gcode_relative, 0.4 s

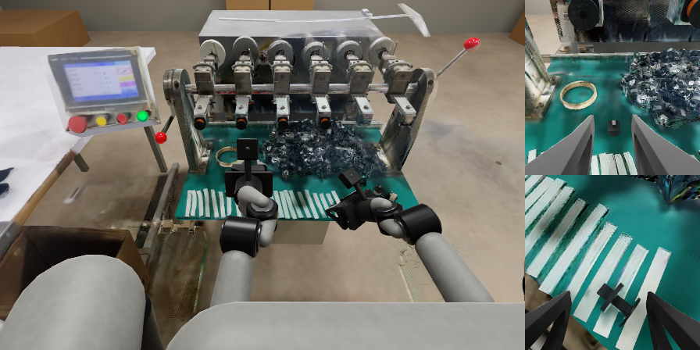R 506 -148 21, 58 46 -67, 61 -79 -1, 59. L 525 87 166, 98 0 -22, 0 -100 0, 30. Base. Camera 63 58 600, 70 0 -71, 0 -100 0

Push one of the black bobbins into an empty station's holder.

T1 G91 G1 X0.7 Y-2.2 Z-1.0 A2.1 B-2.8 C16.1 S59.7
T2 G91 G1 X0.0 Y0.0 Z0.0 A0.0 B0.0 C0.0 S29.6
